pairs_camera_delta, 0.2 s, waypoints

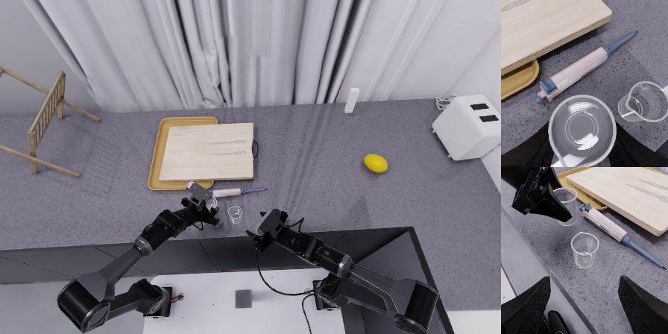R 21 188 872, -65 -13 75, 60 -68 41, 72. L -140 140 938, 36 -7 93, 84 46 -29, 45. Camera 950, -1 -52 -86

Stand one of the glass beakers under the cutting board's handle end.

R: position x=+0 y=+0 z=+0 rotation rx=+0.0 ry=+0.0 rz=+0.0 grip=+1 | L: position x=+35 y=-40 z=-14 rotation rx=-0.2 ry=-0.4 rz=-1.2 grip=-5
